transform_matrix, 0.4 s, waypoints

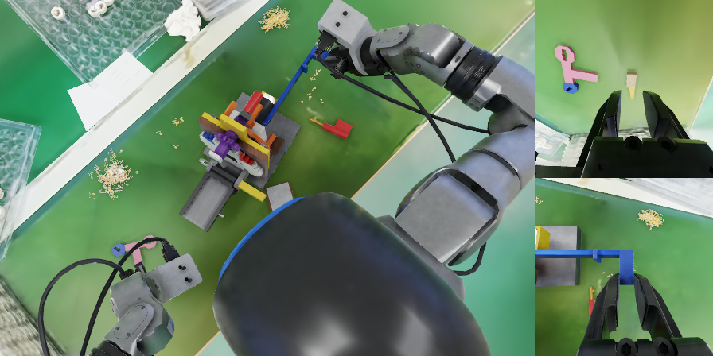R 256 -293 113, 57 13 -81, 23 -97 1, 16. L 181 200 53, 4 17 -98, -97 26 1, 25. Camera 91 14 765, 14 -13 -98, -69 -72 0
right matrix: 0.786 0.229 0.574 0.256 0.192 -0.973 0.126 -0.293 0.587 0.011 -0.809 0.113; gripper: 0.016
left matrix: -0.259 -0.965 0.041 0.181 -0.949 0.262 0.175 0.200 -0.179 0.006 -0.984 0.053; gripper: 0.025

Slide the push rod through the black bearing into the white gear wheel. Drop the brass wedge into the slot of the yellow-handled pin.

right matrix: 0.786 0.229 0.574 0.256 0.192 -0.973 0.126 -0.293 0.588 0.011 -0.809 0.113; gripper: 0.000
left matrix: -0.274 -0.960 0.058 0.181 -0.941 0.280 0.192 0.205 -0.201 -0.002 -0.980 0.013; gripper: 0.026
